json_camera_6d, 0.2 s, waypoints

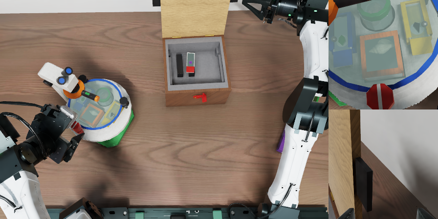R 248 -329 830, -90 -33 30, 44 -79 44, 40. L -248 48 732, 32 -34 89, 81 58 -7, 75. Camera 914, -2 -35 -94
{"right": {"position": [0.248, -0.329, 0.830], "rotation": [-0.089, -0.519, -0.850, 0.437, -0.787, 0.435], "gripper": 0.040}, "left": {"position": [-0.248, 0.048, 0.732], "rotation": [0.491, -0.740, -0.460, 0.812, 0.580, -0.067], "gripper": 0.075}}

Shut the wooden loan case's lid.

{"right": {"position": [0.248, -0.330, 0.828], "rotation": [-0.103, -0.510, -0.854, 0.429, -0.797, 0.425], "gripper": 0.040}, "left": {"position": [-0.248, 0.048, 0.732], "rotation": [0.494, -0.738, -0.460, 0.812, 0.581, -0.061], "gripper": 0.075}}
